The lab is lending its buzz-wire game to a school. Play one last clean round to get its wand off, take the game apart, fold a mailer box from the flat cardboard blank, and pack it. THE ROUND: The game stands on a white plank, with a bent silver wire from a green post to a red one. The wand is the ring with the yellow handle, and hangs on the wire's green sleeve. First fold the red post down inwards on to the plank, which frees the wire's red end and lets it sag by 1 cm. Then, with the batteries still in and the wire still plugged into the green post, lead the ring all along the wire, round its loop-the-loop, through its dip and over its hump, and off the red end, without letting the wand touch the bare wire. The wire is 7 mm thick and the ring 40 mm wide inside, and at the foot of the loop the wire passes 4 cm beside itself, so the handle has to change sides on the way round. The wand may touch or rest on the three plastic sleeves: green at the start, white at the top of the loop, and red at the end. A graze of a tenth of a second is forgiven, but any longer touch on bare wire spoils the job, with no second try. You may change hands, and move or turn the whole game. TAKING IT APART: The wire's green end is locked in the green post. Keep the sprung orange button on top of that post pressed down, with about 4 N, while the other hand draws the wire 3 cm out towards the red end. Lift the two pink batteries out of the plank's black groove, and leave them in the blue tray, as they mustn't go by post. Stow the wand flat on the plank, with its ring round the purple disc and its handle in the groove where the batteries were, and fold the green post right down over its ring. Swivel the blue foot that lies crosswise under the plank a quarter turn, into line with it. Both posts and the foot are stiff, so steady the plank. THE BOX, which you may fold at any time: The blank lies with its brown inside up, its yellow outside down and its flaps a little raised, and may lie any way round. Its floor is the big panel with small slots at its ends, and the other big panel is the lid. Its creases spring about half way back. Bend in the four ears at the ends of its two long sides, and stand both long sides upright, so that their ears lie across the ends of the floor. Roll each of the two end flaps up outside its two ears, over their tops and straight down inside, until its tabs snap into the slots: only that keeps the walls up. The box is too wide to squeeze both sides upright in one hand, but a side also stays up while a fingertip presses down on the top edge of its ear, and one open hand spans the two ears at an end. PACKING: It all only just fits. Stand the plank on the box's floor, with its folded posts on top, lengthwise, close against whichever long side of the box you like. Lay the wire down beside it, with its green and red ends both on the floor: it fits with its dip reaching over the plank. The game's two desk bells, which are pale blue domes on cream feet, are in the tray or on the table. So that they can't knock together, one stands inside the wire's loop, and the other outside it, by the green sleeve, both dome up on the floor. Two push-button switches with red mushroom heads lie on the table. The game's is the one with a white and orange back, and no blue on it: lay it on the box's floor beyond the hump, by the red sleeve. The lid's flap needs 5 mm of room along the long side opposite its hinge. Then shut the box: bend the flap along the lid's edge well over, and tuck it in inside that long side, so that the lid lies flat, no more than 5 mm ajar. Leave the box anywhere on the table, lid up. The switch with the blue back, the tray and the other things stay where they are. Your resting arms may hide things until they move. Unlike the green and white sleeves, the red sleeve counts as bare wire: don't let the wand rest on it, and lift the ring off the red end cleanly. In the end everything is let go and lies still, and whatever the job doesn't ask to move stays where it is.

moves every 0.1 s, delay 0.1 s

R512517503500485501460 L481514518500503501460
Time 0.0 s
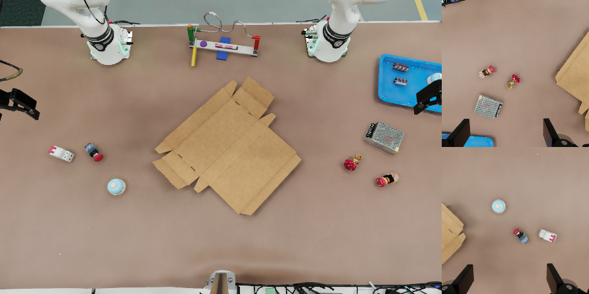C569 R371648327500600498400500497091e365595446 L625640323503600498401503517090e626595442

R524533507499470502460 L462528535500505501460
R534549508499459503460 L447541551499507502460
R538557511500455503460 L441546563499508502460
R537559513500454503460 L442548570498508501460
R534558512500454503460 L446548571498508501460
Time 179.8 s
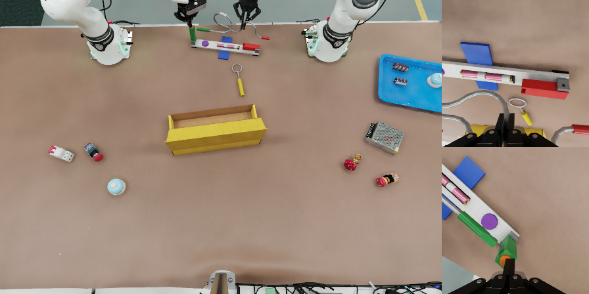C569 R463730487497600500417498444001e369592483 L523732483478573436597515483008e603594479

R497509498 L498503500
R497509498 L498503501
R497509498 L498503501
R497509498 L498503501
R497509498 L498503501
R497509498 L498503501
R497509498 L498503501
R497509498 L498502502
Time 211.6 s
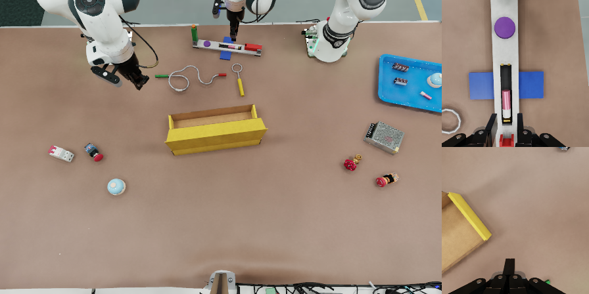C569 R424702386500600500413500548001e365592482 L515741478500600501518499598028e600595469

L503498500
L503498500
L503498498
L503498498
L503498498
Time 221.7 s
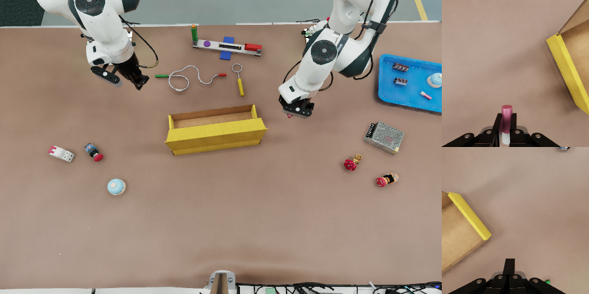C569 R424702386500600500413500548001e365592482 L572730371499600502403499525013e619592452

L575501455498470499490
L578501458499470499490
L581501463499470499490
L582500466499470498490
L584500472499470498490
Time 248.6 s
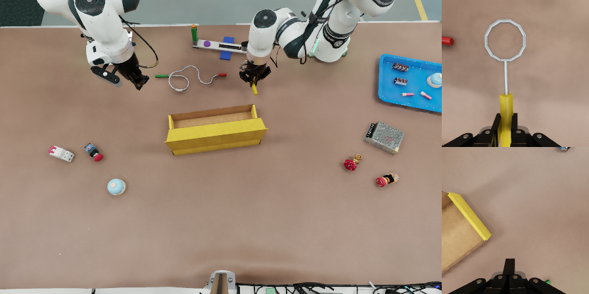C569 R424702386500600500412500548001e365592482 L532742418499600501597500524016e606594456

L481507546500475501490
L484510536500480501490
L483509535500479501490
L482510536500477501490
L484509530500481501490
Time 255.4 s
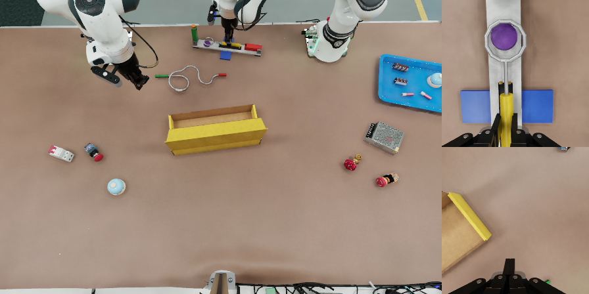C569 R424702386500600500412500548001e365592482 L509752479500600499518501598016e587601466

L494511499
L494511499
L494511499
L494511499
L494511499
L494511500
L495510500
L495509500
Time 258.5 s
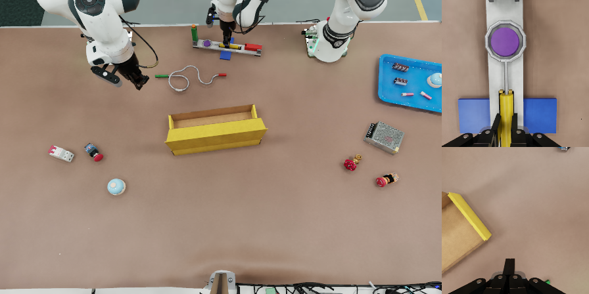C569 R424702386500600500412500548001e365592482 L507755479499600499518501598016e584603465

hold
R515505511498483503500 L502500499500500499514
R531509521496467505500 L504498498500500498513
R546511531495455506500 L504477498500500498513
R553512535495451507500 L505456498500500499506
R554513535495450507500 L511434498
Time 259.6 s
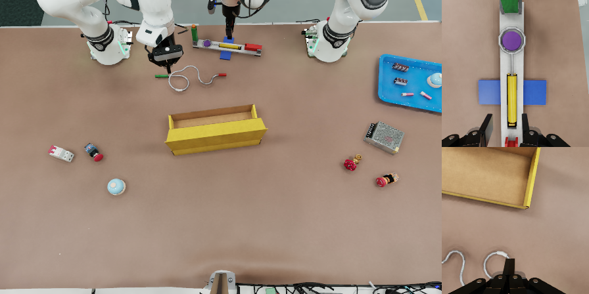C569 R452707408494599486410488457001e367592482 L515734478499600499517501599042e604594469

R544515538497450507500 L583505487501501500500
R541514539497450507500 L571524488
R535513542497450508500 L546522492
R530512544497450509500 L527514495
R524512546498451512500 L511502497
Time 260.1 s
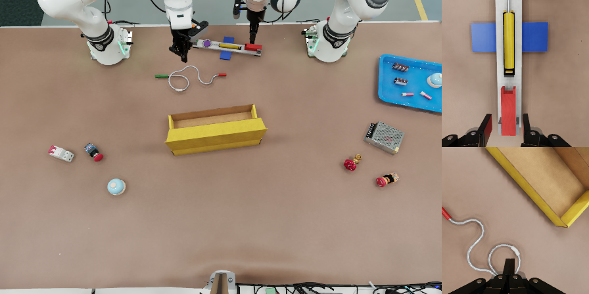C569 R463710422495597478447479418001e368592480 L537740474501600498517502599042e618591472

R521513547498452515500 L502496498
R515514549498452517500 L501494498
R511514551498453519500 L501494498
R506513553498453519500 L502495498
R502512554497453520500 L502495498
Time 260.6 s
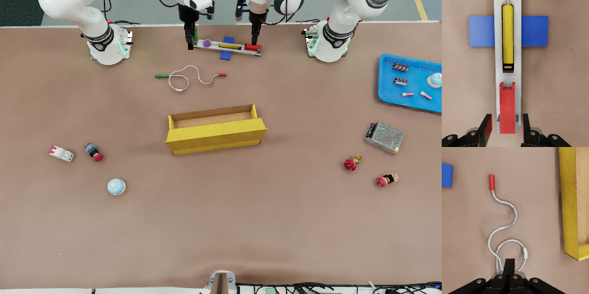C569 R467715442493595470512471405001e370592481 L538741474500600500517500599042e619591472

R497512556497453520500 L503495499
R494511557497453520500 L503496500
R491511559497453520500 L503498501
R490511559497453520500 L502499501
R489512559497453520500
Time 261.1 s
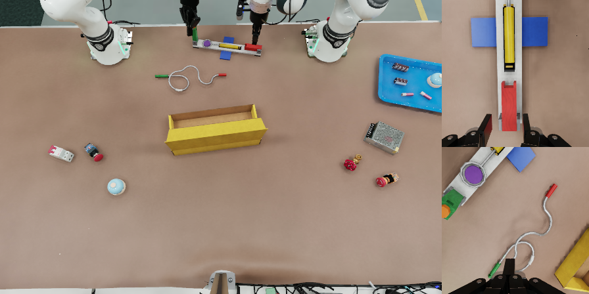C569 R464717464491591460567476430001e370592482 L539739473499600500518501598042e621590473

R489512560498453520500
R489512559498455518500
R489511558498457517500
R493508541499470512500
R496506523499482508500
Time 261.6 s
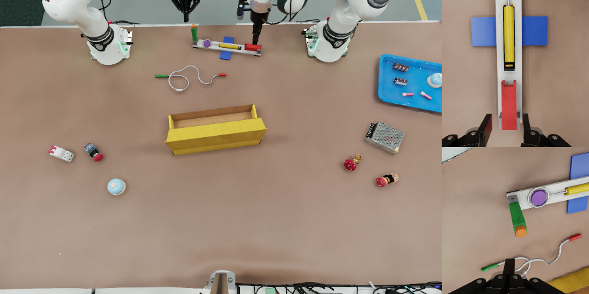C569 R460720483496589454595489470001e370592484 L539739473499600499518501598042e621590473

R501504509500491505500
R503504502500494504500
R503504502501496503500
R503504502501496503500
R503503502501497503500
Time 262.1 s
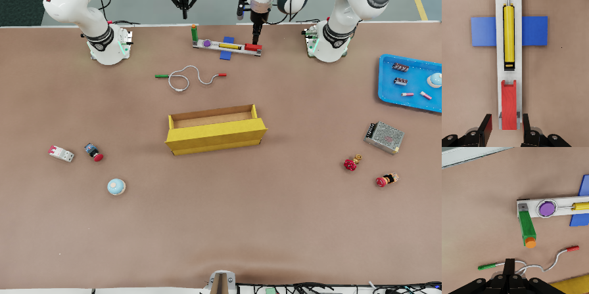C569 R459721486497588452598493481001e370592484 L539739473499600499518501598042e621590473

R503502502
R503501502
R503499501
R501499500
R500498500
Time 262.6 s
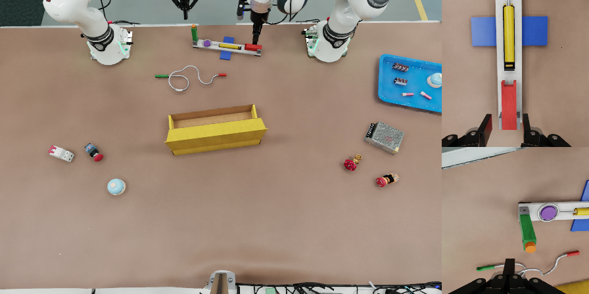C569 R460722487496588453598495482001e372592483 L539739473499600499518501598042e621590473

hold
hold
hold
hold
hold
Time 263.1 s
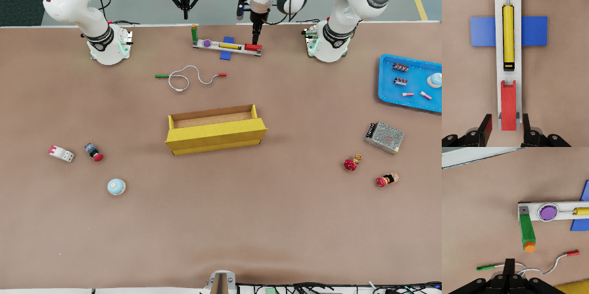C569 R460722487496588453598495482001e372592483 L539740473499600500518500598042e621590473

hold
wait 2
R500512499 L499511500
R501522499501500499500 L498521500
R500524499 L497522499
R500530501502502499500 L496526499
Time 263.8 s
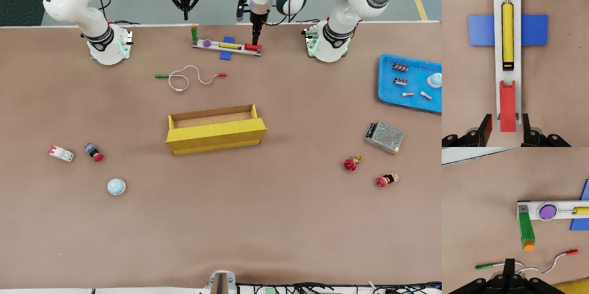C569 R460723486496588452599495483001e374593483 L539742474500600500517500599042e618591472

R500531500502502499500 L495526498
R501530501503502499500 L495524499
R501525502503502499500 L495518499
R500522502503502499500 L496513499
R500519501 L496509499
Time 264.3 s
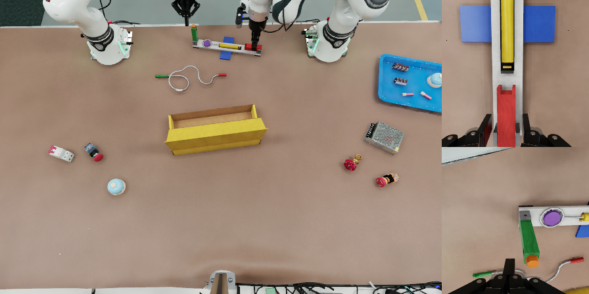C569 R460730485496588453598496483001e381593479 L539750473501600501516499599042e608592469

R500518501501502499500 L496507498
R500517500 L496507498
R500517501 L497506498
R500514502 L499507499
R501511502 L500507500
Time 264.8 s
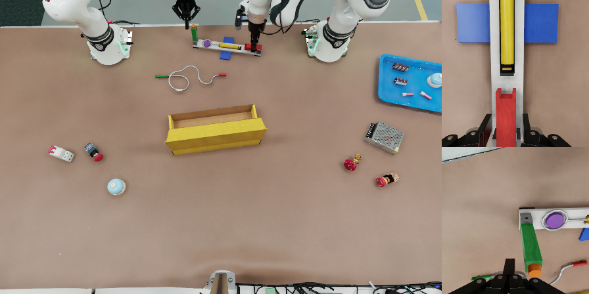C569 R459734484495587452598496483001e384594477 L538752473501600501516499599042e604593468

R501509503 L500505500
R502507503 L500504499
R502507503502501498500 L500502498
R502507503 L499501498
R501506503 L499501498
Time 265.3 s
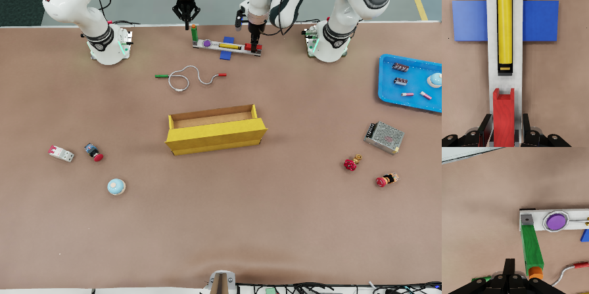C569 R460735485496588452598495483001e386594476 L539753474501600501516499599042e603594468

R499505502 L499501498
R499504501 L500501498
R499502500 L502502498
L503501498
L503501499
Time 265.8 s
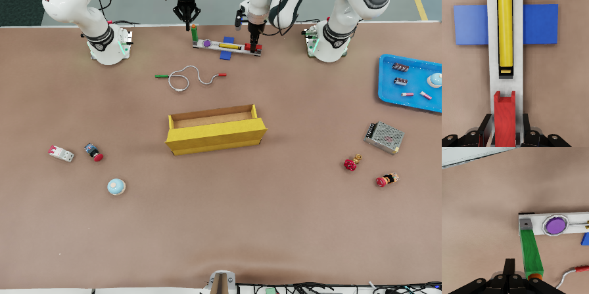C569 R460736485496589454598495482001e387595476 L538754473499600500517500598042e603594467

L502500499
hold
hold
hold
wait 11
L500499500500500500460
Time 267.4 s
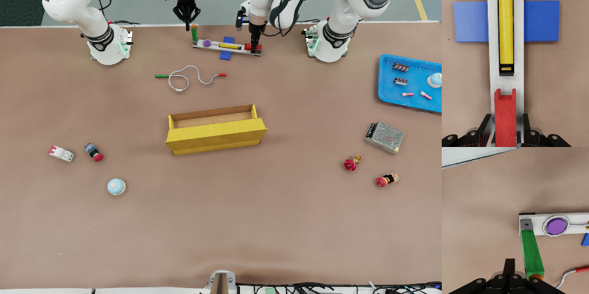C569 R460736485496589454598495482001e387595476 L538754473499600500517500598042e603594467

L500499500500500500460
L500499500500500500460
L500499500500500500474
L500499500500500500475
L500499500500500500475
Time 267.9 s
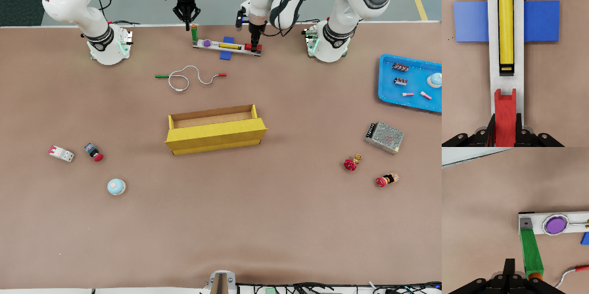C569 R460736485496588453598495482001e387594476 L538754473499600500517500598025e603594467

L500499500500500500475
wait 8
R507501499500501500500 L499502501
R514502496499501501500 L498504502
R521502496 L499504501
R525503498 L500503500
R528505500 L499503501
R534506501 L499503501
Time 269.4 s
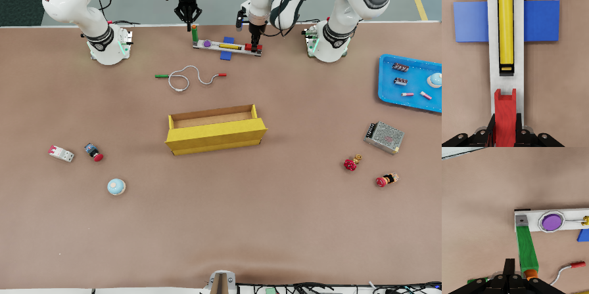C569 R463735483496587451598494483001e389595474 L539754473500600500517500599025e603594467

R536509501 L498503501
R537511500 L498503502
R535515501 L497503502
R533518501 L497503502
R531521501 L497503502
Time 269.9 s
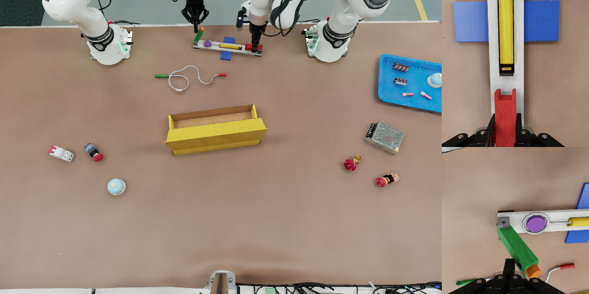C569 R470736482496587451598495483001e396598470 L539754473500600500517500599025e603594467

R530524501 L497503502
R528528503501501500500 L497503502
R527531504 L497503502
R523530505502501500500 L497503502
R519529506503501500500 L497503502
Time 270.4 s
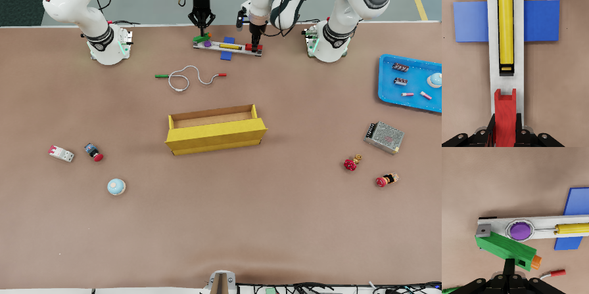C569 R478742480498587451598493483001e405602466 L539754473500600499517501599025e603594467

R516527507503501500500 L497503502
R514526507 L497503502
R513526508503501500500 L497503502
R512527508503502500500 L497503502
R510529508503502500500 L497503502
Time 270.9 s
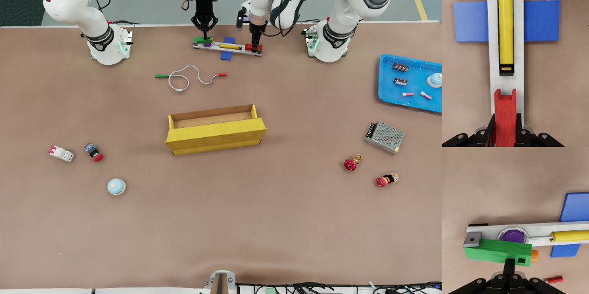C569 R480746480498587452598493483001e409605465 L539754473500600499517501599025e603594467

R509530508503502501500 L497503502
R507528508503501501500 L497503502
R506528508503501501500 L497503502
R505528508503501501500 L497503502
R504528509503502501500 L497503502
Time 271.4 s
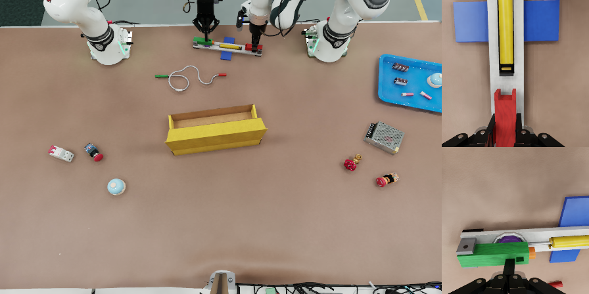C569 R481748480499587451598492484001e411607464 L539754473500600499517501599025e603594467

R502527507502502502500 L497503502
R499529505502502503500 L497503502
R499529505502502503500 L497503502
R499528505502502503500 L497503502
R499528505503502503500 L497503502
